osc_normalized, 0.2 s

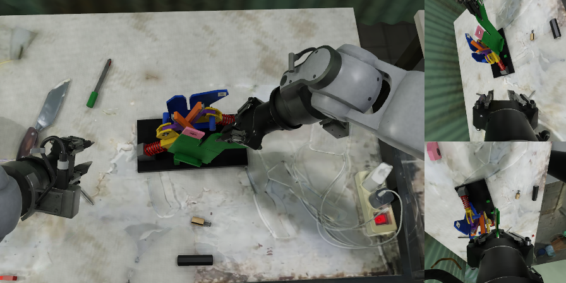R 421 -35 212, 7 58 -81, -97 23 8, 5. L 401 207 217, 50 -22 -84, -82 20 -54, 36. Camera 119 -7 996, 35 -2 -94, -5 -100 0

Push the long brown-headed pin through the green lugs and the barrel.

[0.066, 0.064, -0.135, -0.238, -0.113, 0.208, 1.00, -0.001, 0.138, -0.199, 0.320, 0.000, -0.134, 0.19]
